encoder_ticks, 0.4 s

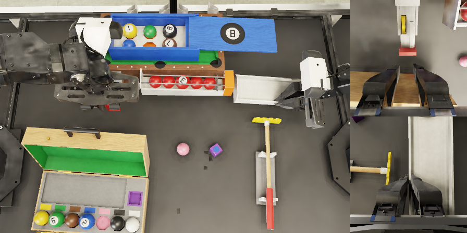R joints -52 -21 69 67 29 -109, 136 -245 67, 8 66 -75, 100 -4 7, 3. L joints 14 -2 18 5 73 -75, 100 141 151, 7 0 -100, -3 -100 0, 19. Camera -144 -2 782, 33 0 -95, -1 -100 -1
1451,1804,2830,2811,2382,805,3,2202,2029,2257,2100,2873,1192,19

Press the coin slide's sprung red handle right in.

1446,1828,2834,2823,2392,800,0,2202,2029,2257,2100,2873,1192,20
